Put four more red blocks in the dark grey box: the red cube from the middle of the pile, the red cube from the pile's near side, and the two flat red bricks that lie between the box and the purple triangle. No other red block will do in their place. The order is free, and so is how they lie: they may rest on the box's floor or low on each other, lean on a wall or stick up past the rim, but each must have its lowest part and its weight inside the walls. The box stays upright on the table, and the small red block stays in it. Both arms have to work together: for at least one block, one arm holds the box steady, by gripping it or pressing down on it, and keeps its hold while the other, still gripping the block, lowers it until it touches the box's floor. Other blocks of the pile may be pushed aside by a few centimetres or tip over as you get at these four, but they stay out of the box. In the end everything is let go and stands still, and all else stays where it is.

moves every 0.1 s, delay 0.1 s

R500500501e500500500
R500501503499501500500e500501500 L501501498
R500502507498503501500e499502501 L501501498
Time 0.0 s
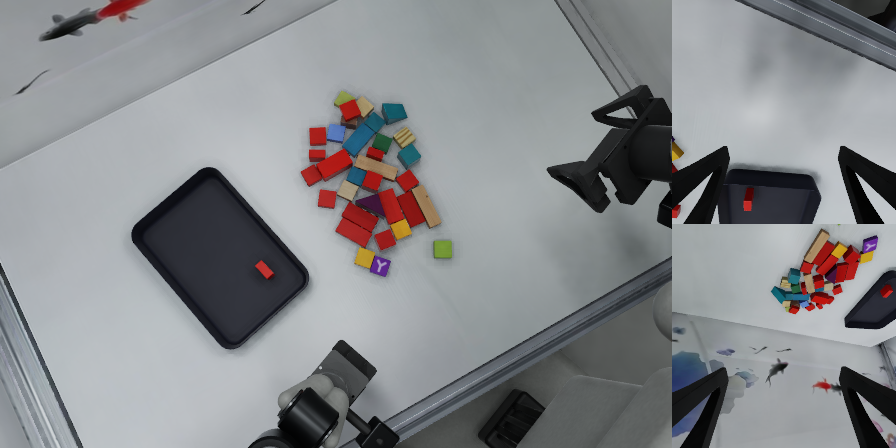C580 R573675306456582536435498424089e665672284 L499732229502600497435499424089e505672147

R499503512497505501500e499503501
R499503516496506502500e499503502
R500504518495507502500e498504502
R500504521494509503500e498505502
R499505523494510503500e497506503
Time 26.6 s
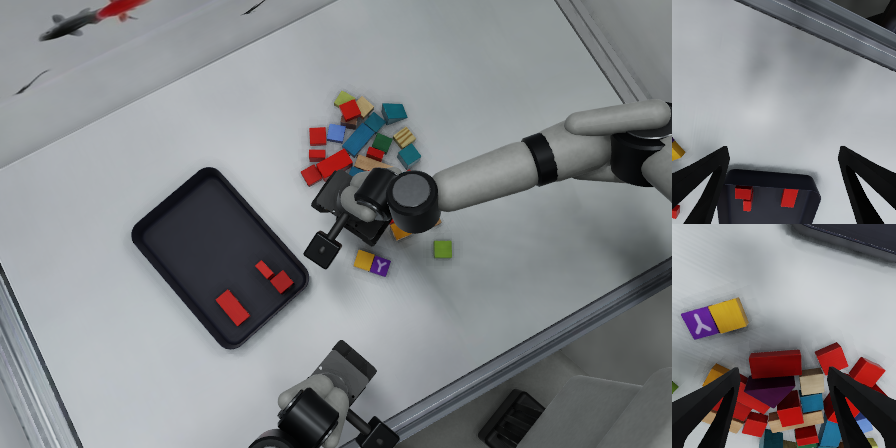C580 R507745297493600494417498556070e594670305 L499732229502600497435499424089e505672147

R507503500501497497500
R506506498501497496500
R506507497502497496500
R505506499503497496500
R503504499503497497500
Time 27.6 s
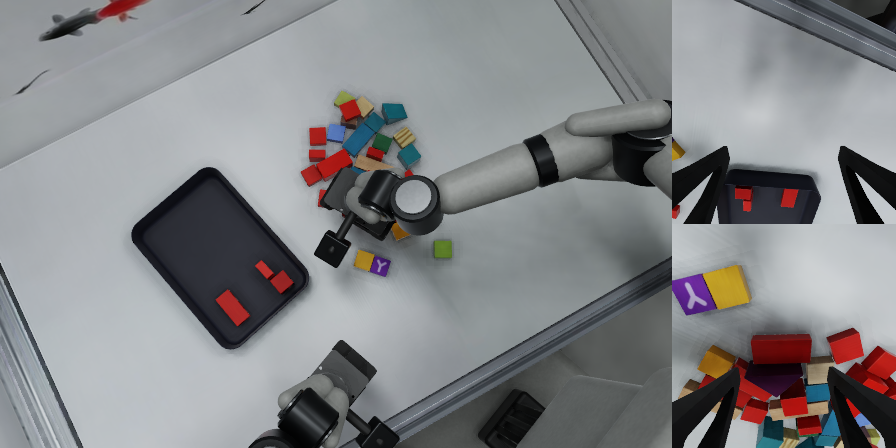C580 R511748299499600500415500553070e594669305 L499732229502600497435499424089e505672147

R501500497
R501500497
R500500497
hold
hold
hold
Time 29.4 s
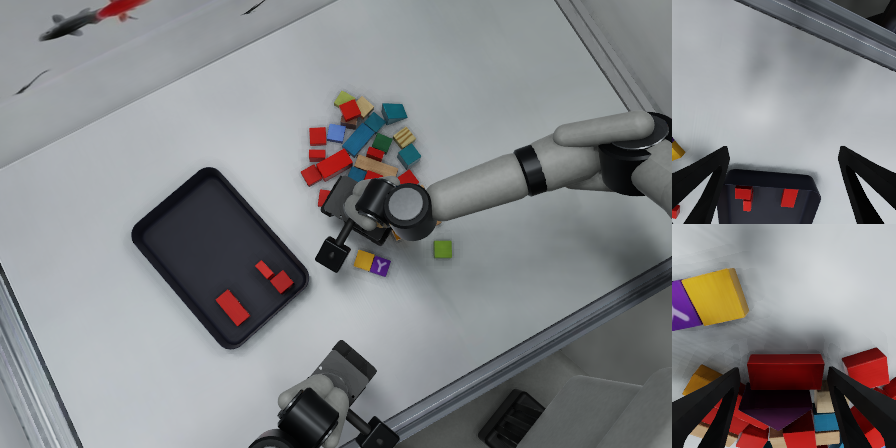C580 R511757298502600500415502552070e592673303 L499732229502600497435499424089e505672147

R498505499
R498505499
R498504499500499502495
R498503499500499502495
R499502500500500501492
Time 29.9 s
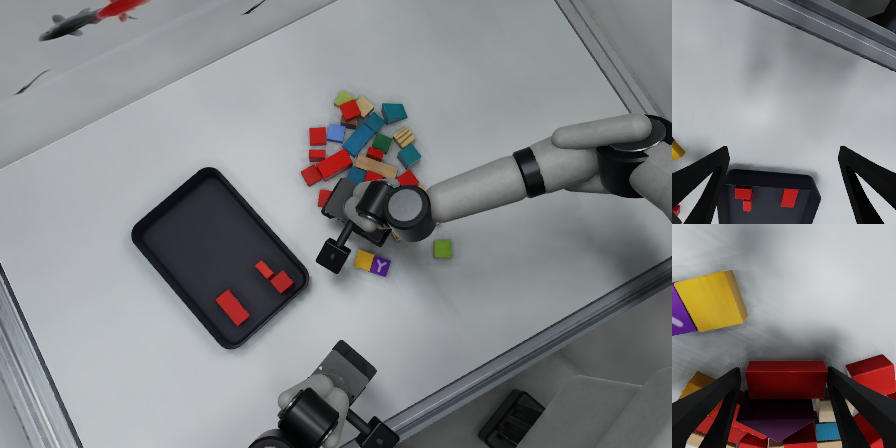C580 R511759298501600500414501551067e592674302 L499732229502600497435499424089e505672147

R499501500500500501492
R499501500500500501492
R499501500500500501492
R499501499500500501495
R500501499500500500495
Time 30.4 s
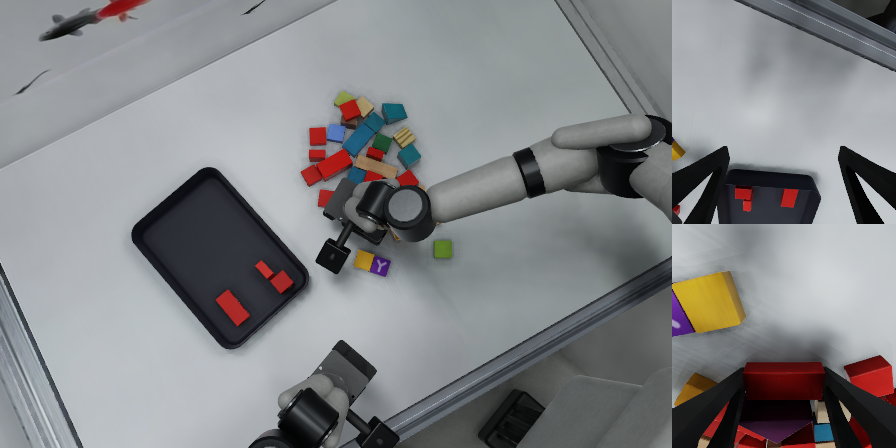C580 R511759298501600500414501551060e592674302 L499732229502600497435499424089e505672147

R500501499500500500506
hold
R501495500
R501489501
R500474500
R501462503
R496460502498502501500
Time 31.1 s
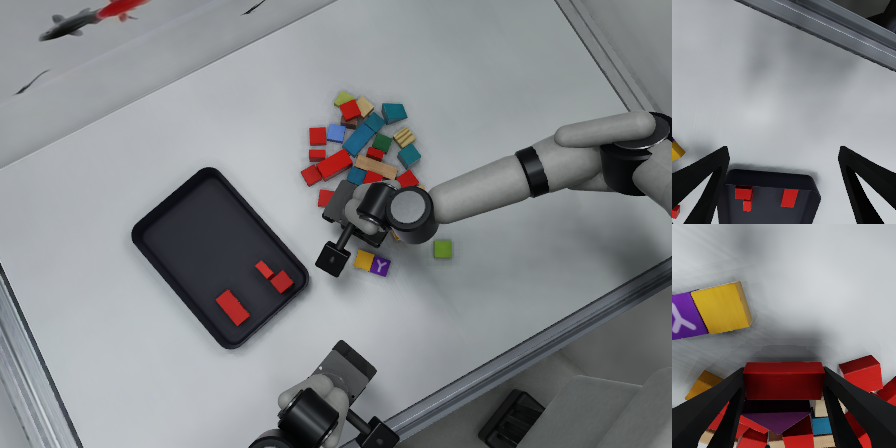C580 R510752297499600500414500550060e593673303 L499732229502600497435499424089e505672147

R491466498496503502500
R482477491495504503500
R475485484495503502500
R480490487497502502500
R478494482496501501500
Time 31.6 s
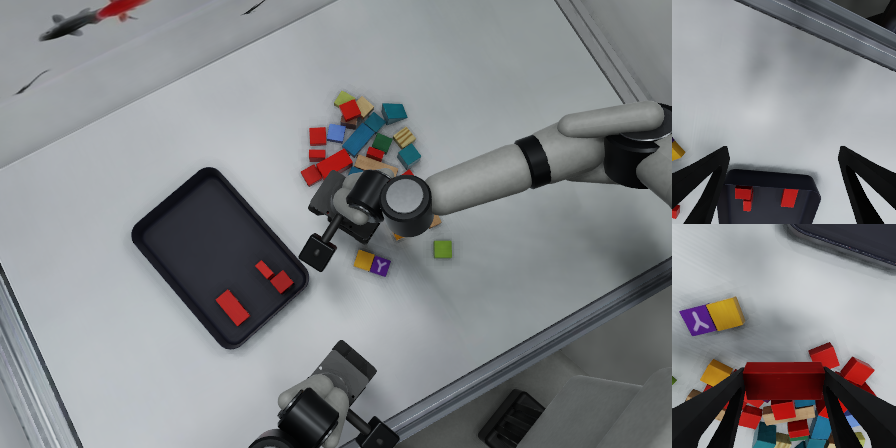C580 R503743294494600494416498554060e591669304 L499732229502600497435499424089e505672147

R474497482496503501500
R476498486496504501500
R473496479495501502500
R470497480495502502500
R475497485497502502500
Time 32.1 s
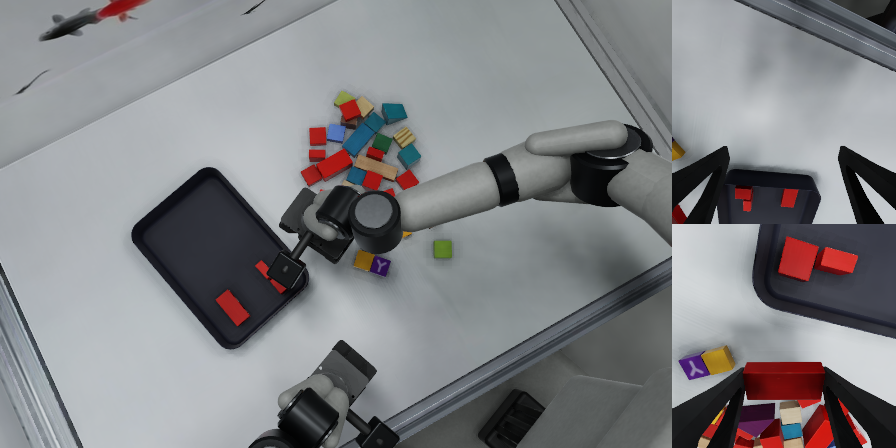C580 R490743286491599488419500558060e581673298 L499732229502600497435499424089e505672147

R474496480496501503500
R470496481496502503500
R473497485497502502500
R472496481496501503500
R468496480496502503500
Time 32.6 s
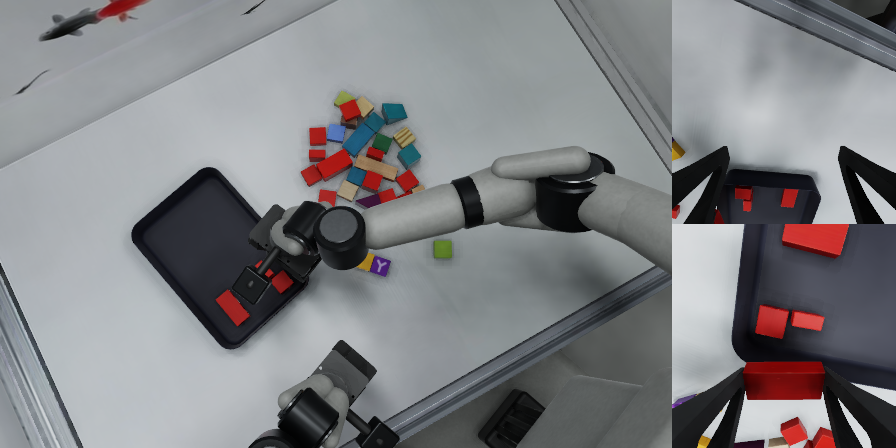C580 R480743278488598482420501560060e572675291 L499732229502600497435499424089e505672147

R473496483497502503500
R473498479496501503500
R469501480495502504500
R479501487497502502500
R487506487496501502500
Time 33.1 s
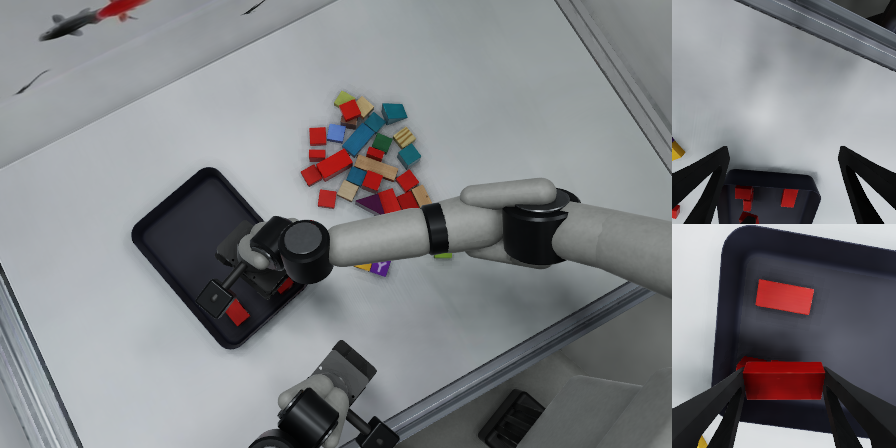C580 R467744271482596477423501563060e562677281 L499732229502600497435499424089e505672147

R488512492496502503500
R494519496497503502500
R499518497
R498513498
R497508500
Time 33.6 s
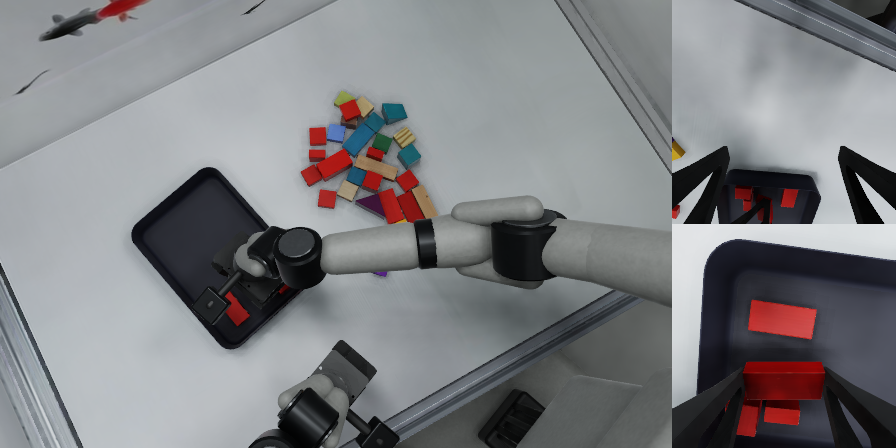C580 R463753269479594474424501565060e560679276 L499732229502600497435499424089e505672147

R498506499
R498504499
R498504500
R498503500
R498503500
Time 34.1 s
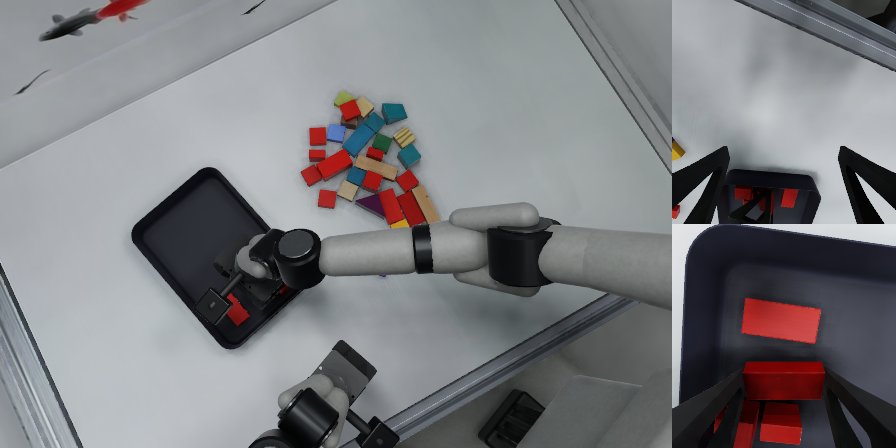C580 R463756268479594473424501565060e559680274 L499732229502600497435499424089e505672147

R498503500
R498502500
hold
hold
hold
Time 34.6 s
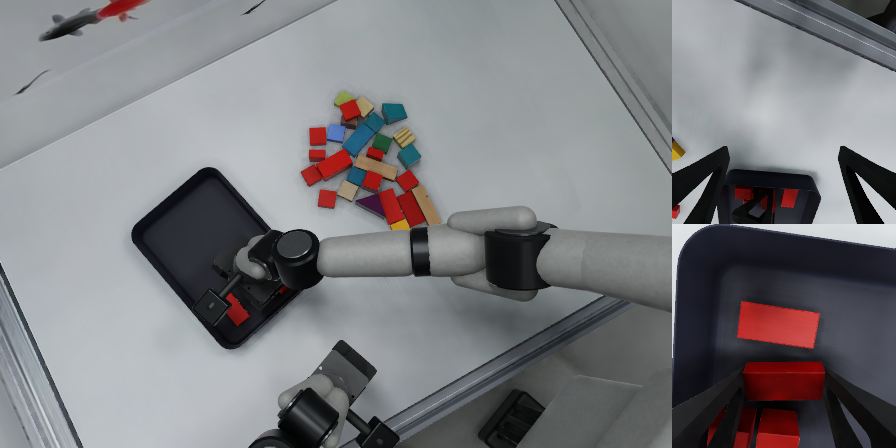C580 R462757268478594473424501565060e558680273 L499732229502600497435499424089e505672147

hold
R501500501500500499514
R501500500500500500512
R500494500500500500508
R498486499
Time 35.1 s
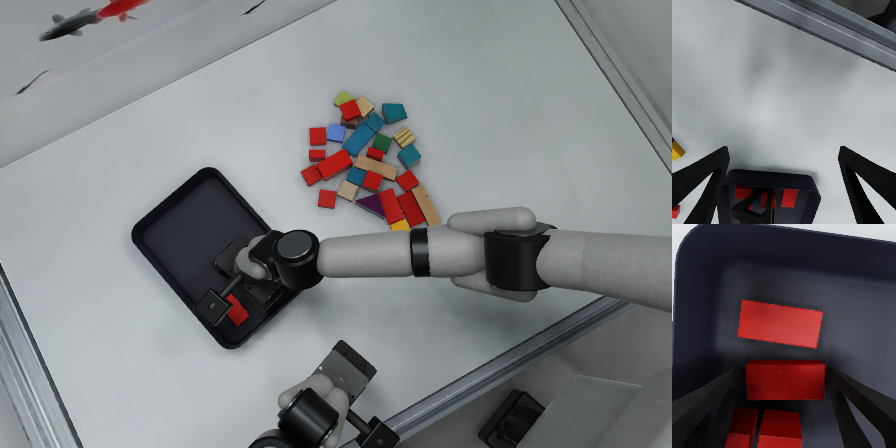C580 R463757268478594473424501565070e558680273 L499732229502600497435499424089e505672147

R499480500
R500476501
R503473504499497500500
R507473506498495501500
R517480517499495501495
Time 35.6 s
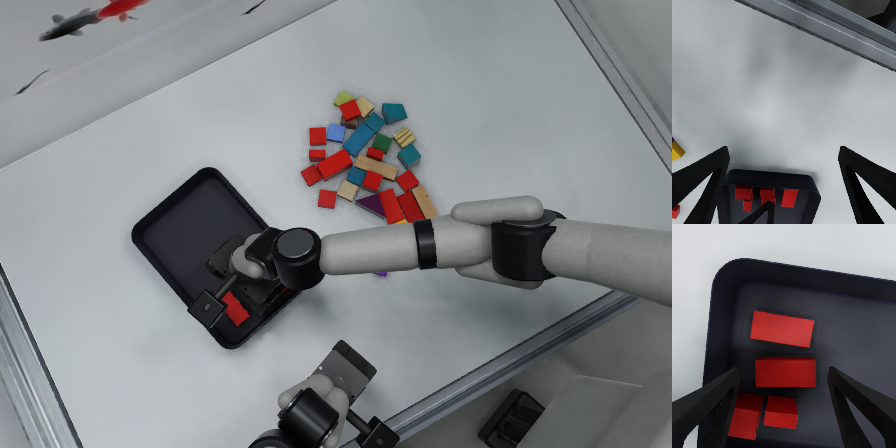C580 R463746267477593471422500563070e562679279 L499732229502600497435499424089e505672147

R525489523499495500495
R531497528499496499492
R532500529499496499492
R530500524498496500492
R530500522498496500492
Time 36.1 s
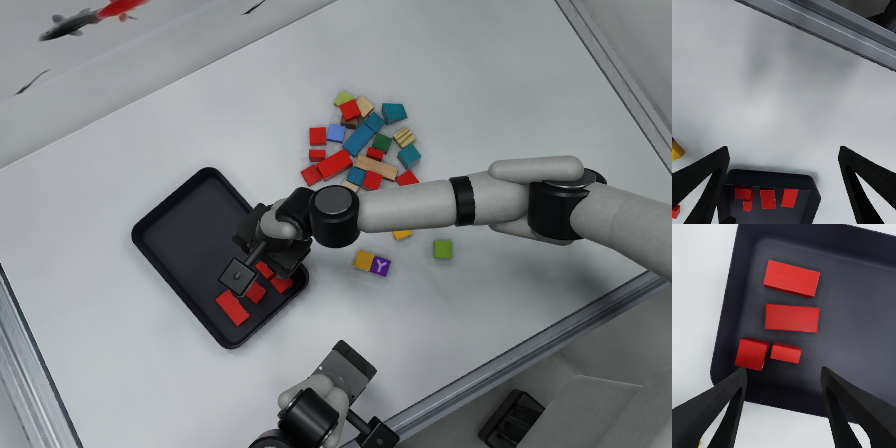C580 R475743280477592468418500557056e575680291 L499732229502600497435499424089e505672147

R530499523498496500492
R530501523498496499492
R530500524498496499493
R530498524498496500500
R528497523498497500500
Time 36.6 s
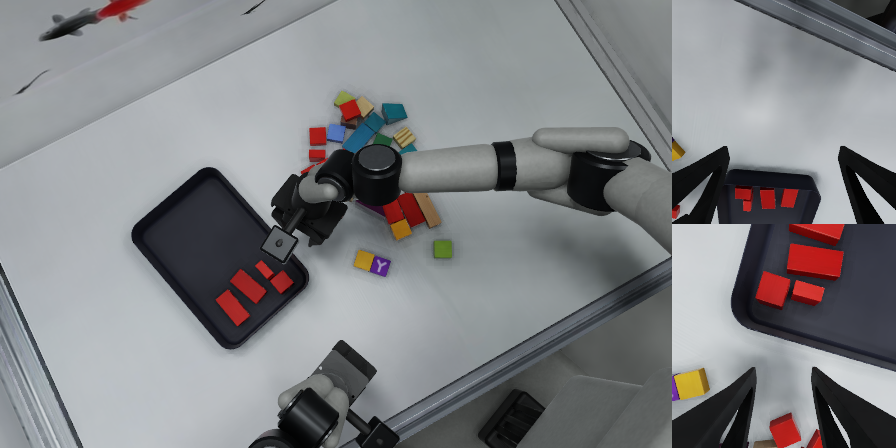C580 R487744289478591464415500552043e587680299 L499732229502600497435499424089e505672147

R529499524498497500500
R530499523498496500500
R529499523498496500500
R529498524498496500500
R529497522498496500500
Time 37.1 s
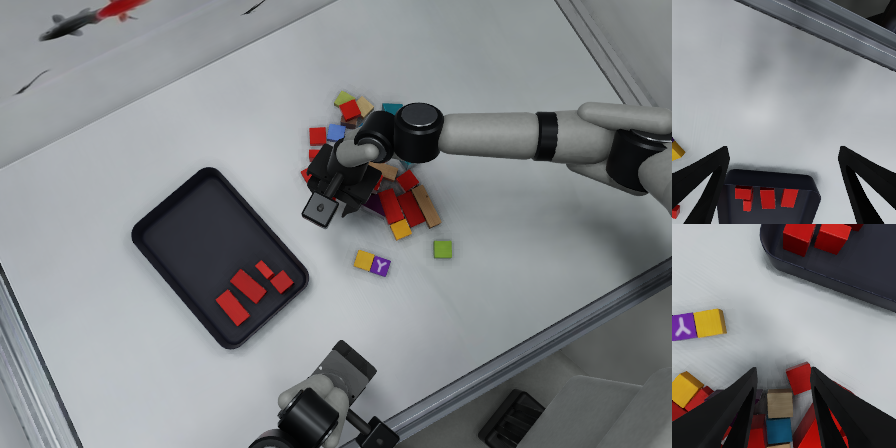C580 R502744303479589460411500547042e600678305 L499732229502600497435499424089e505672147

R527498520498497500500e522499505
R518498513e514501503
R515501508498497500500
R514501507498496500500
R513500509498497500500
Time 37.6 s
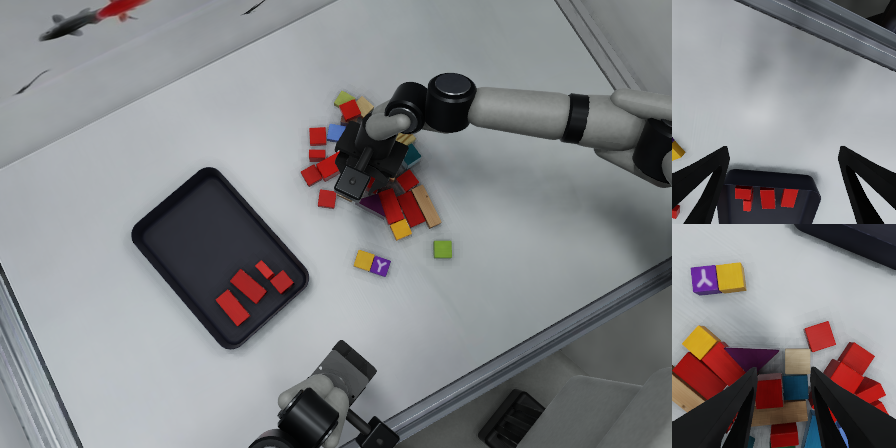C580 R510744309480588458410500543042e607678307 L499732229502600497435499424089e505672147

R513501510
R510501507499499499500
R506502502499497500500
R504502502498497500500
R504503502
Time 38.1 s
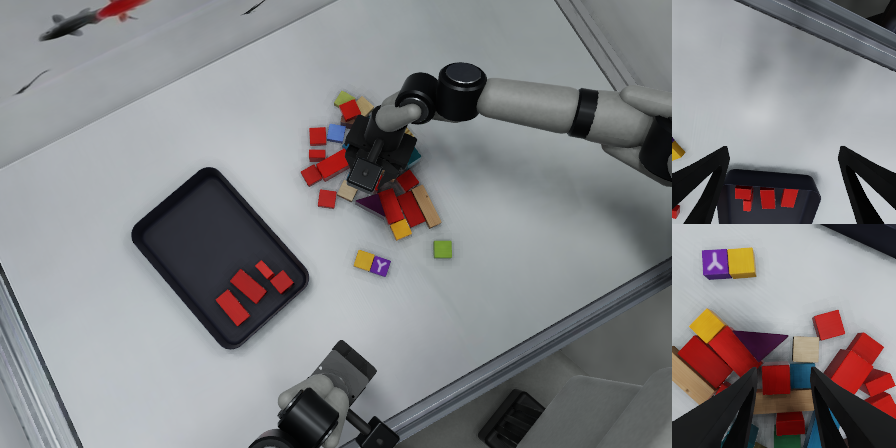C580 R514745312480587456408499540042e609678307 L499732229502600497435499424089e505672147

R503504502499499499500
R503503500499497500500
R503503501
R502502501
hold
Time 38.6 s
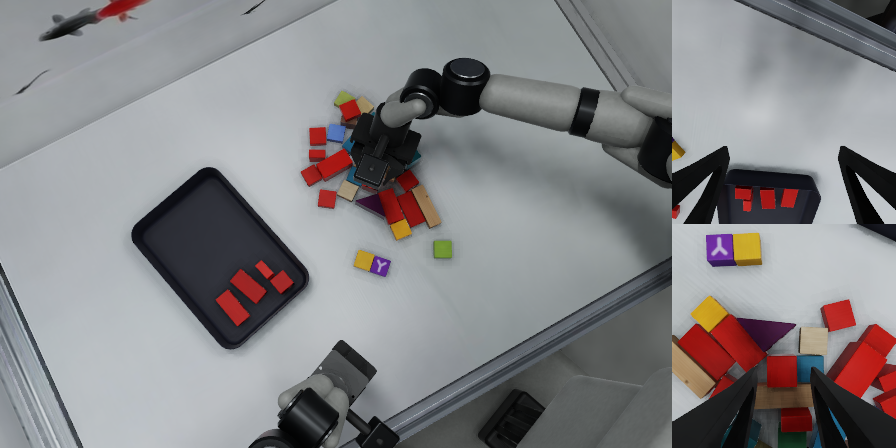C580 R516748314481587454408500538042e609679307 L499732229502600497435499424089e505672147

R499498499
R499497499
R500497499
R499498499
R499498500
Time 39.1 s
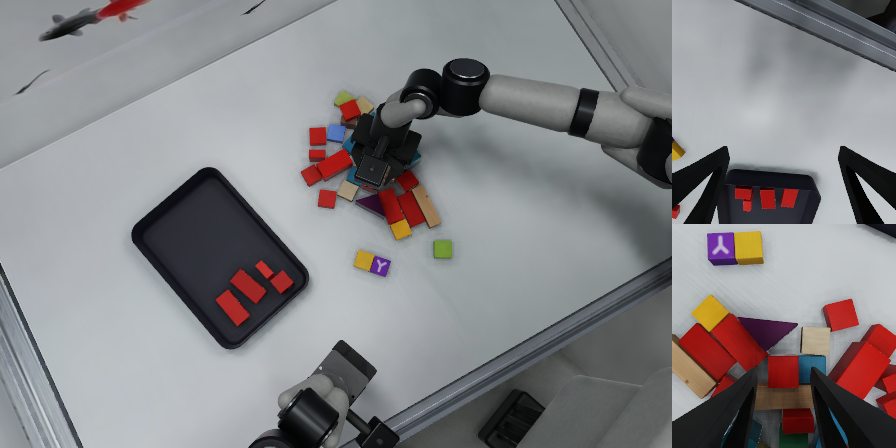C580 R517748314482587454408501538042e609679307 L499732229502600497435499424089e505672147

Re498495501
hold
hold
hold
hold
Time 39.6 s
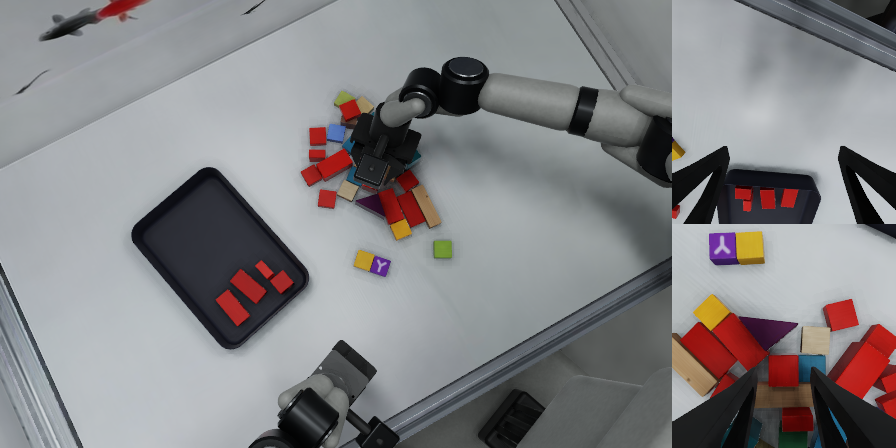C580 R516748314482587454407501537042e608678307 L499732229502600497435499424089e505672147

hold
hold
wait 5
L497501502e500501501
L492502506503499501500e499501502
L482503511506497502500e499502503
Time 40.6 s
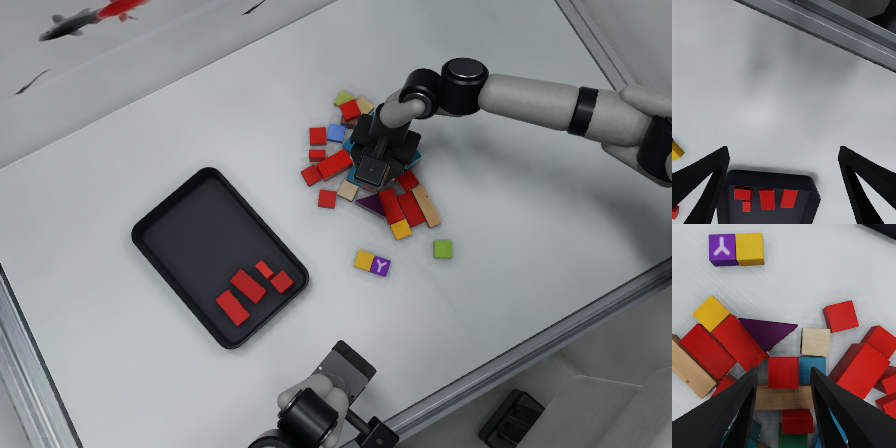C580 R516748314482587454407501538042e608678307 L499733229501600497435499424089e505672147

L475504517508496503500e498503506
L467506521509496504500e496504509
L463505524511497505500e495503511
L459505525512497505500e495504512
L456505524512498505500e494503514
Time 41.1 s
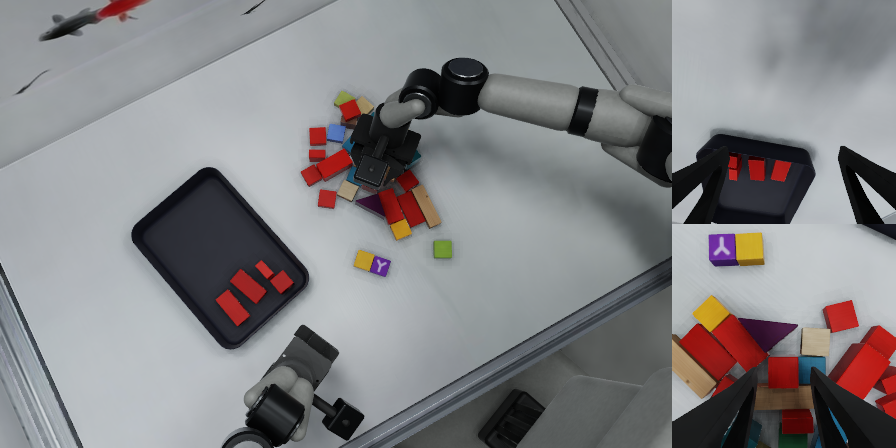C580 R516748314482587454407501538042e608678307 L483736237494599512441506420089e504674150

L456506524512500505500e494503516
L458505522511501505500e493502518
L461505520509503505500e493502519
L464505518508504505500e493500520
L468504516506505504500e493499521
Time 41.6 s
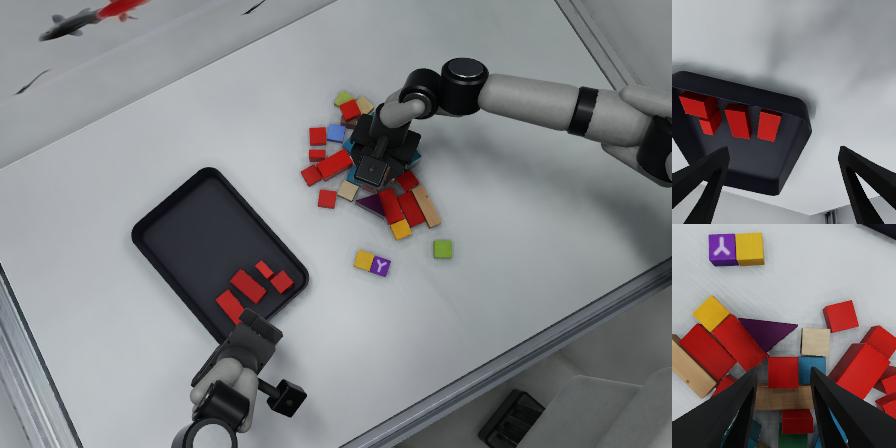C580 R516748314482587454407501538042e608678307 L462741246486595529439515422089e501675158

L473504513505506503500e493498521
L477503511503507502500e494497521
L482503508502507501500e494497520
L485502506501507500500e495496518
L489502505500506500500e496496516
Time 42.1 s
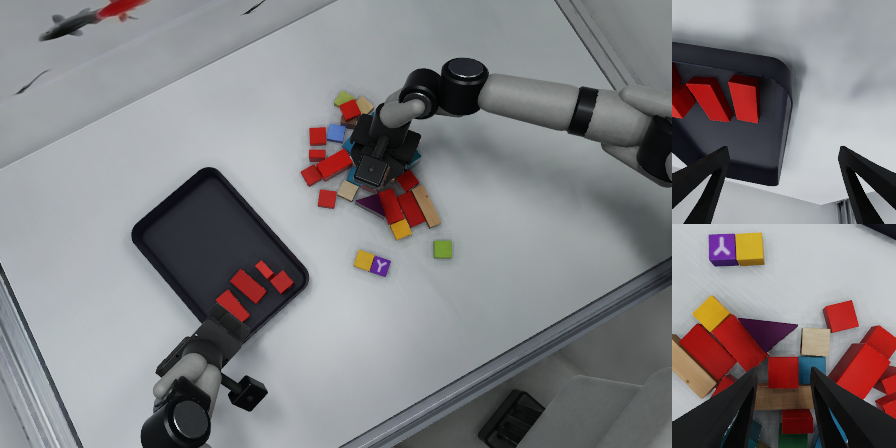C580 R516748314482587454407501538042e608678307 L448745250486592536430517430089e498674168

L492501503499505500500e497496513
L496500504500504500500e498497510
L498499503e499498506
L500499502e499499503
L500499502
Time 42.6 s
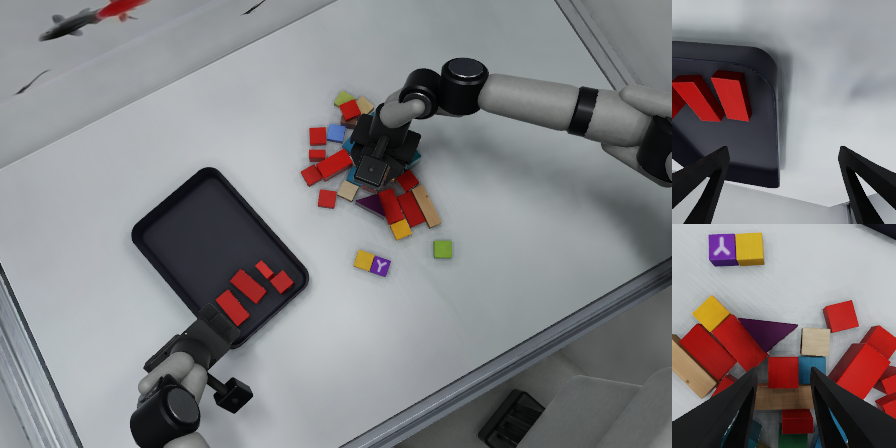C580 R516748314482587454407501538042e608678307 L446745250487593536427516433089e497673172

L500499502
L500499502
L501499502
L500499502
hold
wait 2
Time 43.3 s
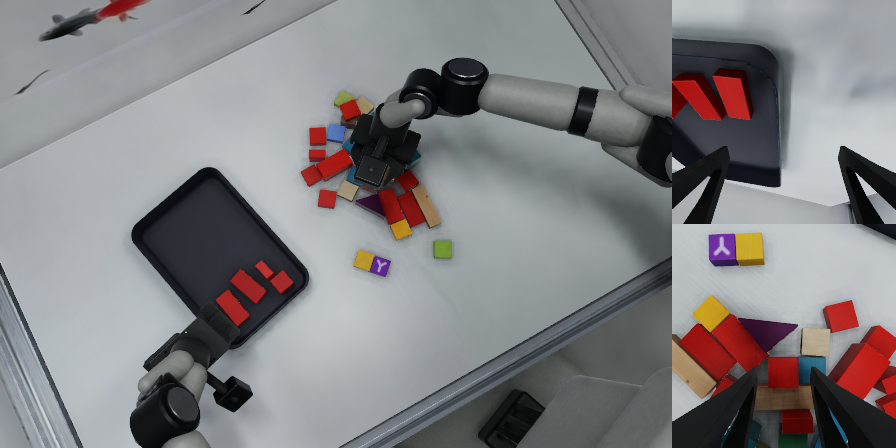C580 R516748314482587454407501538042e608678307 L446745251487592536427516434089e497673172

hold
R500502499 L503504500499501500495
R500504498 L505508500499501500495
R501505498 L506510501500500500492
R501506498 L506510500500500500492
R500505498 L505509499500500499492
